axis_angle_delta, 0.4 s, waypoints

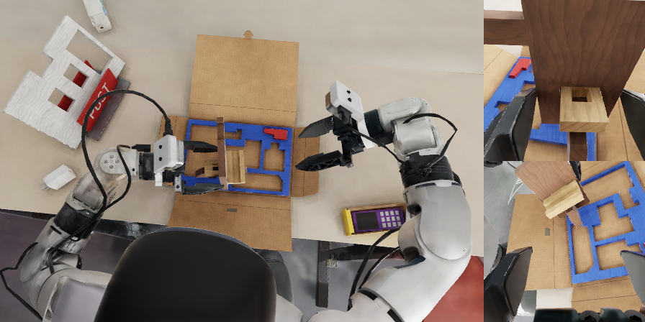R 290 -90 125, -31 80 -51, 88 4 -47, 74. L 241 56 83, 24 -94 -26, -97 -25 -1, 64. Camera 83 -21 684, 29 6 -96, 19 -98 0

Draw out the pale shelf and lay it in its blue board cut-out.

right position: -3.4 2.5 1.7; rotation: 0.71 0.68 -0.20 19.1; gripper: 7.5
left position: 0.0 -0.1 1.5; rotation: 0.45 -0.89 -0.03 9.1; gripper: 2.2
